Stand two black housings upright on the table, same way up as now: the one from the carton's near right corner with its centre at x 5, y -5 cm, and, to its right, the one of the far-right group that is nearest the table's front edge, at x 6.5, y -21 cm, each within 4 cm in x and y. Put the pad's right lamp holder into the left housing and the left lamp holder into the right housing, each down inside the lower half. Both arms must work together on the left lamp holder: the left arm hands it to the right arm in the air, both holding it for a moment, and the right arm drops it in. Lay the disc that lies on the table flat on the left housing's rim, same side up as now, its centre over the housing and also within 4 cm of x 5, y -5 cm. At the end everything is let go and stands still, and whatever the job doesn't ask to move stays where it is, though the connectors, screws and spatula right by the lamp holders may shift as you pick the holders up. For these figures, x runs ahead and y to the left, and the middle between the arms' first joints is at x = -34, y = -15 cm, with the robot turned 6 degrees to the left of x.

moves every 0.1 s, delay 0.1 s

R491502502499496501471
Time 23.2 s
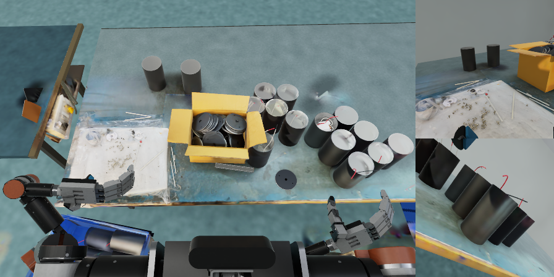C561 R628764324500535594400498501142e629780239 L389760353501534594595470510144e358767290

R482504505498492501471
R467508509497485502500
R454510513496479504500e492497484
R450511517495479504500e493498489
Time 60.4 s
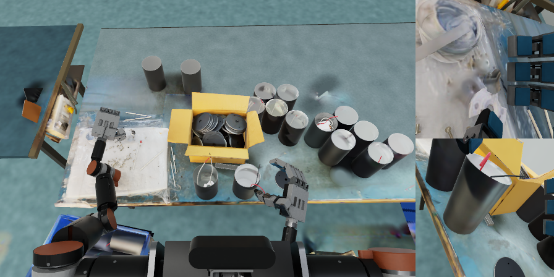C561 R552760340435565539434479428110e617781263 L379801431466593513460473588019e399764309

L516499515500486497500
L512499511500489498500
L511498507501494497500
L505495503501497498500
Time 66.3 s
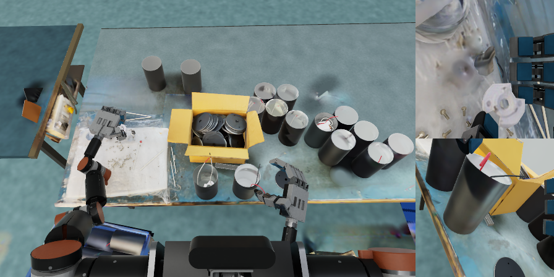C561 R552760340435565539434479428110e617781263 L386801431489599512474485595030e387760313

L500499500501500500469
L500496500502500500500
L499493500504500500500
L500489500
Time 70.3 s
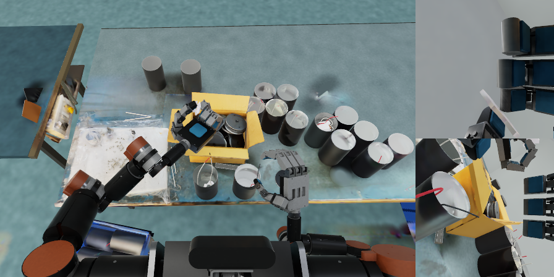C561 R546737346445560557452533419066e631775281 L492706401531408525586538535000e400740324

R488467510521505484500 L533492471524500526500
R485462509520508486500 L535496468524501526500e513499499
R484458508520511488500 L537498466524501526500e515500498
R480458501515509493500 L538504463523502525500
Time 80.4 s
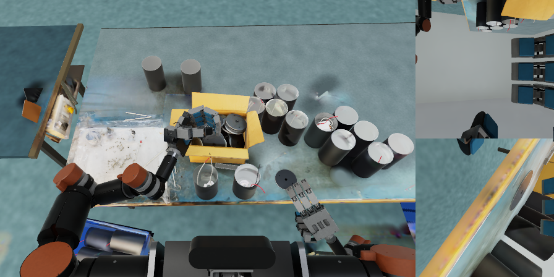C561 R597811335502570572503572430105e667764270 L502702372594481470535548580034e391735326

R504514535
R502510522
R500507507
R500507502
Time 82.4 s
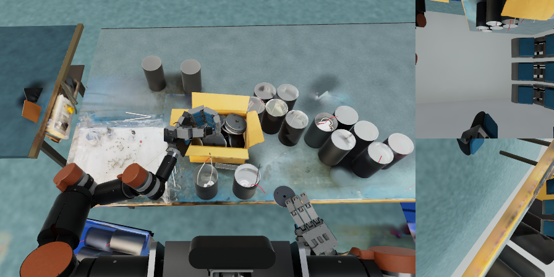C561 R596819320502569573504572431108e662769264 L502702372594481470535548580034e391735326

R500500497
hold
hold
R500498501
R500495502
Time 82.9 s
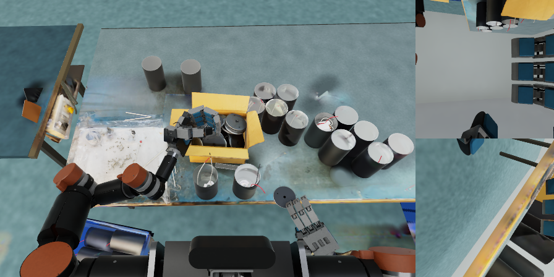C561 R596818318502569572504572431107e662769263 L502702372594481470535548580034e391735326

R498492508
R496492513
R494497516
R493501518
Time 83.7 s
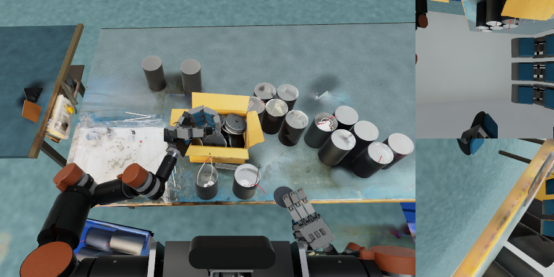C561 R594818326502569572504572431107e661769266 L502702372594481470535548580034e391735326

R500505500
R500505500
R499503497
R499501495
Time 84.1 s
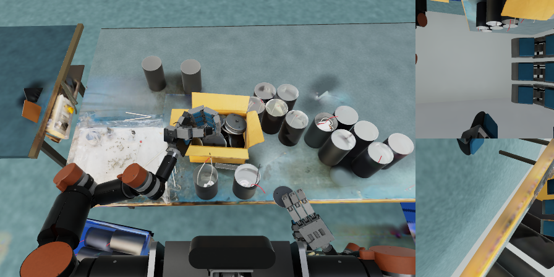C561 R594819326502569572504572431108e660770266 L502702372594481470535548580034e391735326

R499500492
R499500490
R499501494
R500501498
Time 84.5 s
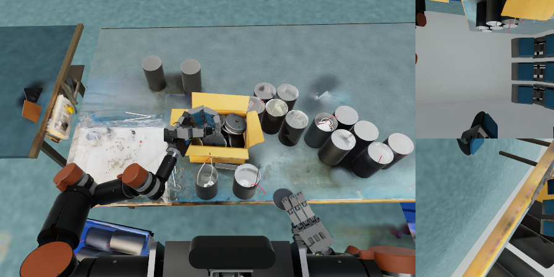C561 R593819323502569572504572431108e660770265 L502702372594481470535548580034e391735326

R500496499
R500491500
R499489501501501500500
R498489502
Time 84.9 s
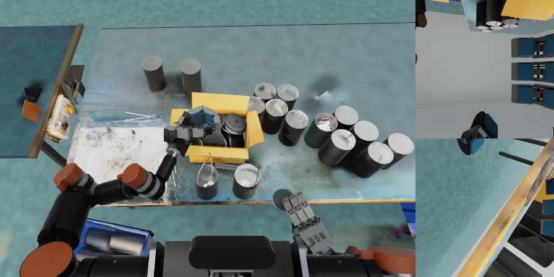C561 R593817323502569573504572431108e661769265 L502702372594481470535548580034e391735326

R488487510504500500500
R479484518508500500500
R475483520509500500500
R474484521509500500500
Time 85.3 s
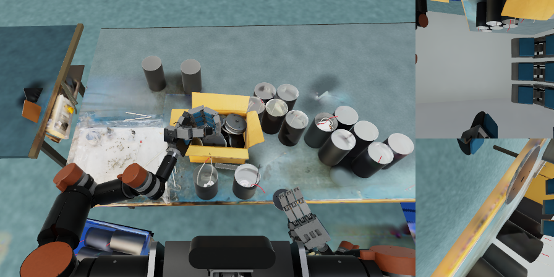C561 R585810329504561579504579439108e659769269 L502702372594481470535548580034e391735326

R481489515507499501500
R488493509504499500500
R494497505
R499499501
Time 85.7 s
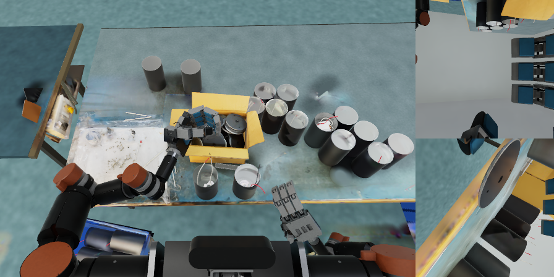C561 R580807334503555583504583445107e654771273 L502702372594481470535548580034e391735326

hold
hold
R500500500500500500460
R500500500500500500460
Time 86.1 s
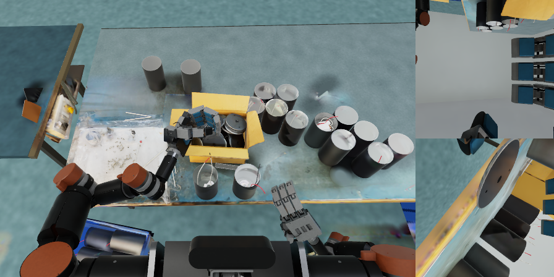C561 R579807334503555583504583445064e654771273 L502702372594481470535548580034e391735326

R500500500500500500460
R500500500500500500460
R500500500500500500486
R500500500500500500478
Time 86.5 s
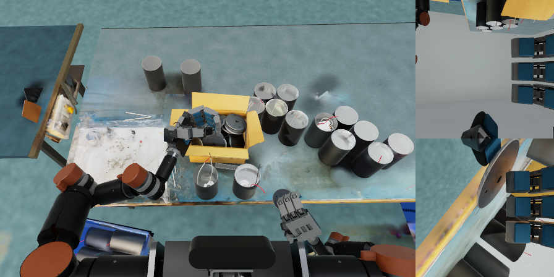C561 R579807334503555583504583445010e654771273 L502702372594481470535548580034e391735326

hold
hold
hold
hold
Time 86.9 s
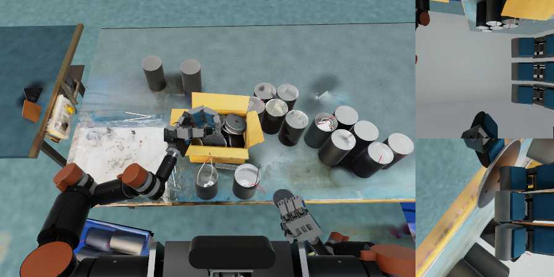C561 R579807334503555583504583445000e654771273 L502702372594481470535548580034e391735326

hold
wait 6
R500495497
R500490494
R501474491501499501500
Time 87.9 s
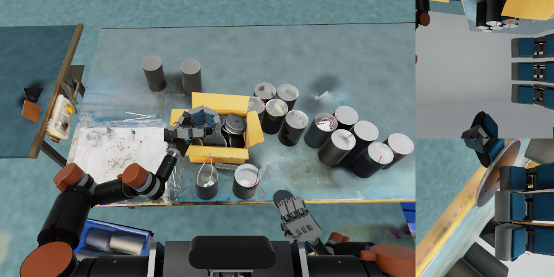C561 R579804333503555583504583445000e658769273 L502702372594481470535548580034e391735326

R502459488
R503449490502497500500
R503442491504496500500
R502440492504496501500
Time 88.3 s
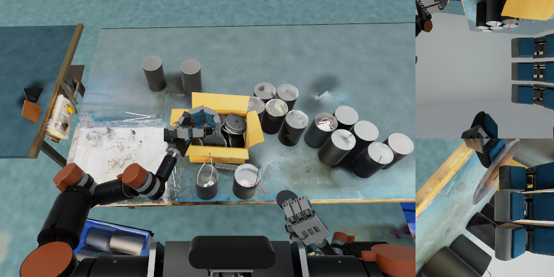C561 R579786328500553585506585447000e668762272 L502702372594481470535548580034e391735326

R501441492503496501500
R485448496504496500500
R469455500505495500500
R455471504504494501500e481515513
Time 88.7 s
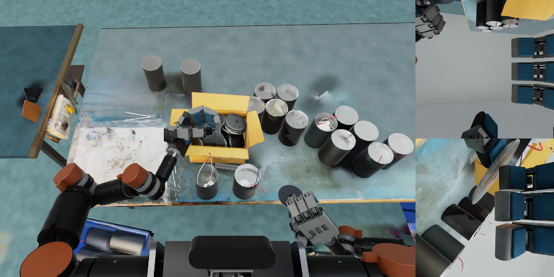C561 R574762326494548588509588453000e675754273 L502702372594481470535548580034e391735326

R445486507504495501500e466526518
R442492509504496501500
R440494509503495501500
R441496509504494501500
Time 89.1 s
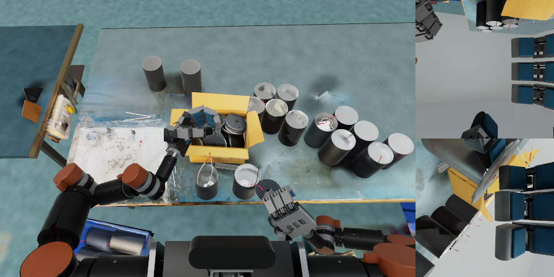C561 R551756329487543589512590459000e661762283 L502702372594481470535548580034e391735326

R441497510505494501500
R441499512505494501500
R441501512505494501500
R442502512505494500500
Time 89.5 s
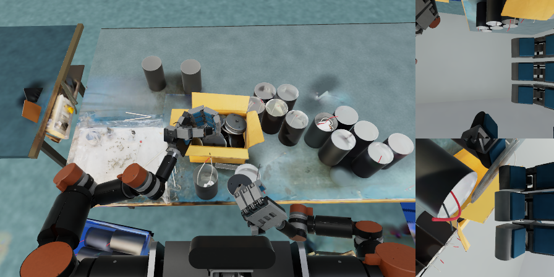C561 R524756335478537590515593466000e639766295 L502702372594481470535548580034e391735326

R442502512505494500500
R453505510504496500500
R463509507502498500500
R476511505
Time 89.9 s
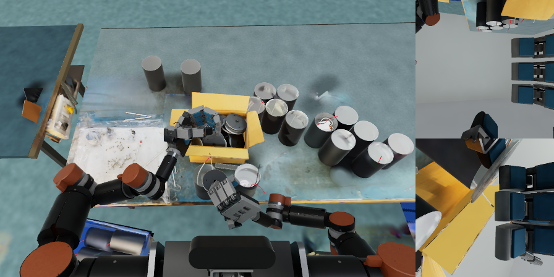C561 R502759340471532590517595473000e617764301 L502702372594481470535548580034e391735326

R486511502
R494507501
R499504500
R500502500
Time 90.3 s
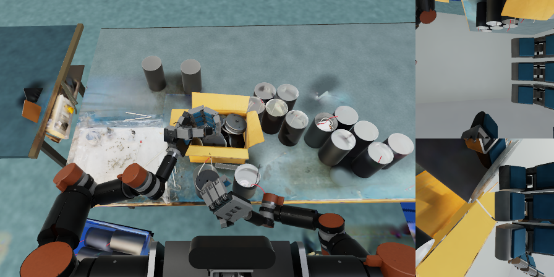C561 R497763341471531591517595473000e609764300 L502702372594481470535548580034e391735326

hold
hold
hold
R500500500500500500531
R500500500500500500531
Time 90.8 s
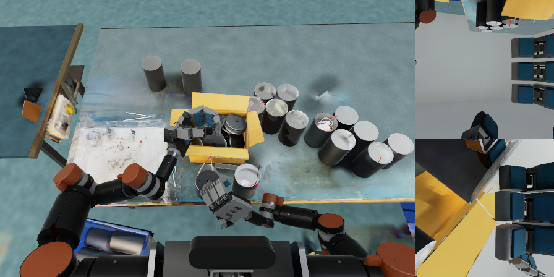C561 R497763341471531590517595473007e608764300 L502702372594481470535548580034e391735326

R500500500500500500516
hold
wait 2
R500500496
R501500492
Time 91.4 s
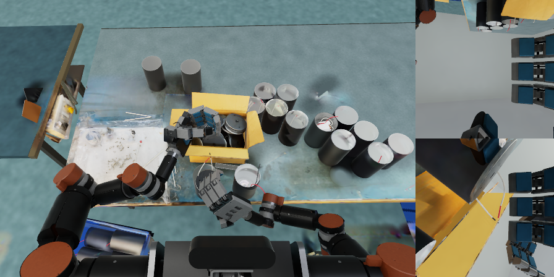C561 R497763341471531591517595473028e609765300 L502702372594481470535548580034e391735326

R503501485
R505501478
R504496483
R502490490
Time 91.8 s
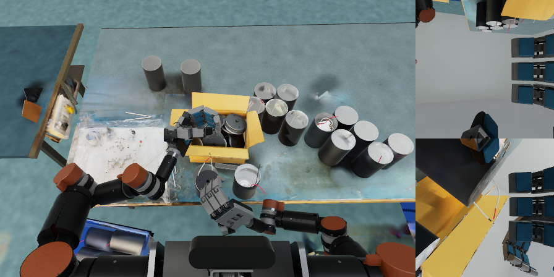C561 R498762334471531591517595473028e611766298 L502702372594481470535548580034e391735326

R500490500
R498493508
R496496511
R496499513
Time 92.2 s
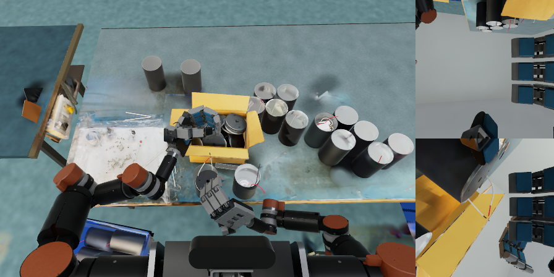C561 R498759335471531590518595473028e612766299 L502702372594481470535548580034e391735326

R496500513
R496499513
R497499509
R498500506
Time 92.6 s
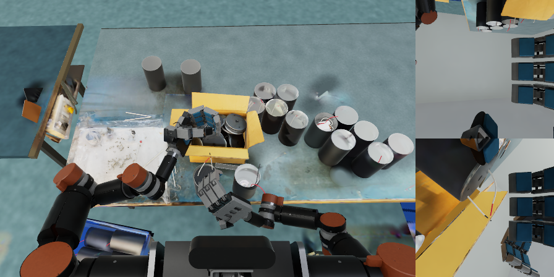C561 R496759340471531590518595473028e610764301 L502702372594481470535548580034e391735326

R499500503
hold
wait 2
R501499496
R503498492
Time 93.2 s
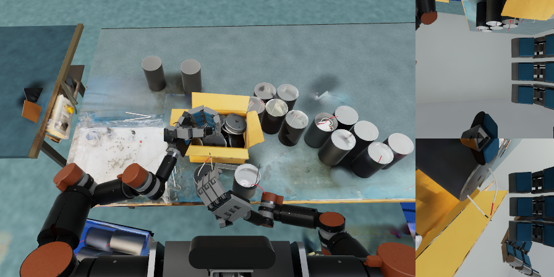C561 R496759341471531591517595473028e610764301 L502702372594481470535548580034e391735326

R509496483
R513494476
R525491481
R536488487
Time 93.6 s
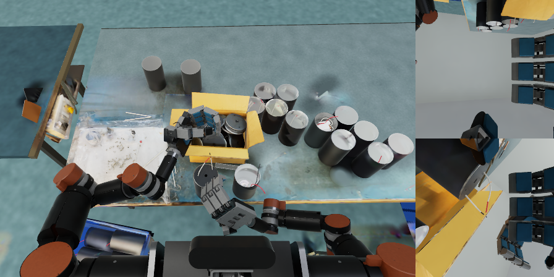C561 R501756333471531591517595473028e616765300 L502702372594481470535548580034e391735326

R529492494
R518495498
R508497499
hold
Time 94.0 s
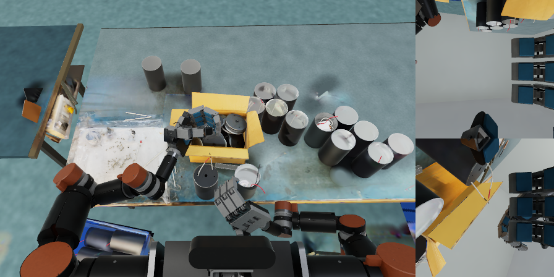C561 R511753330471531590517595473028e628766299 L502702372594481470535548580034e391735326

hold
hold
hold
hold
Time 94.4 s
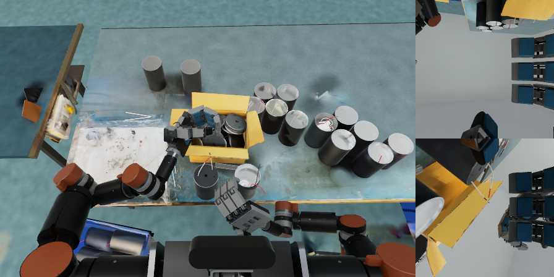C561 R511753330471531590517595473028e628766299 L502702372594481470535548580034e391735326

hold
hold
hold
hold
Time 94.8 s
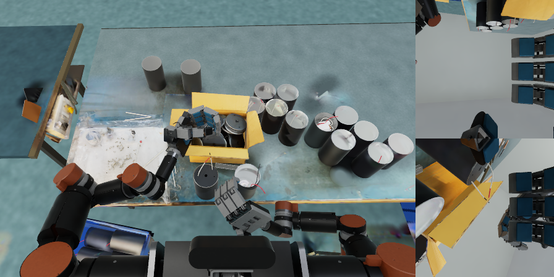C561 R511753330471531590517595473028e628766299 L502702372594481470535548580034e391735326

hold
hold
hold
hold
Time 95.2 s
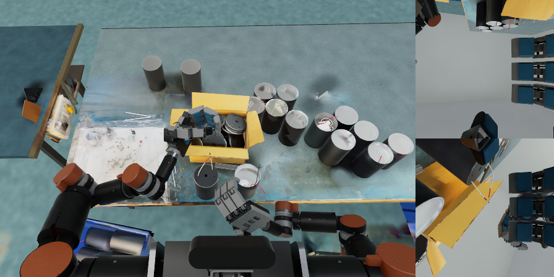C561 R511753330471531590517595473028e628766299 L502702372594481470535548580034e391735326

done
